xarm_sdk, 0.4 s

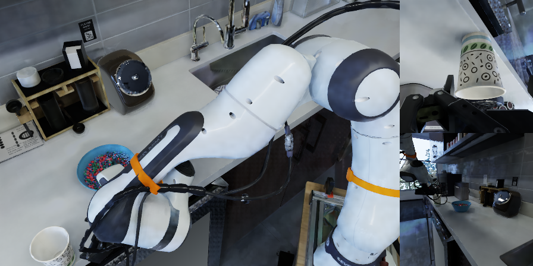R 617 220 288, 62 30 -73, -42 91 2, 88. Camera 257 466 1022, 21 -65 -73, -95 -31 0
arm.set_servo_cartesian([617.4, 219.7, 287.9, 178.3, 43.4, -156.5])
arm.set_gripper_position(850)

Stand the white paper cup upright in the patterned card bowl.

arm.set_servo_cartesian([629.3, 220.2, 294.2, 180.3, 44.7, -155.8])
arm.set_gripper_position(846)
